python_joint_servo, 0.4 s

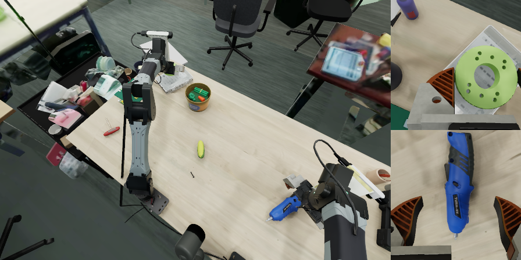R joints 1 85 65 -58 5 25, 301 -261 104, 21 -8 -98, -40 -91 -1, 108. L joints 31 142 129 -37 6 5, 565 563 101, 61 24 -76, 40 -92 2, 91. Camera 3 -5 807, 40 29 -87, 57 -82 0
right.servo_j([0.017, 1.481, 1.131, -1.007, 0.084, 0.429])
right.gripper.move(0.108)
left.servo_j([0.542, 2.479, 2.251, -0.646, 0.105, 0.079])
left.gripper.move(0.091)

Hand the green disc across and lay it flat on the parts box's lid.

right.servo_j([0.017, 1.505, 1.121, -1.007, 0.097, 0.441])
left.servo_j([0.542, 2.511, 2.253, -0.627, 0.078, 0.079])
left.gripper.move(0.050)
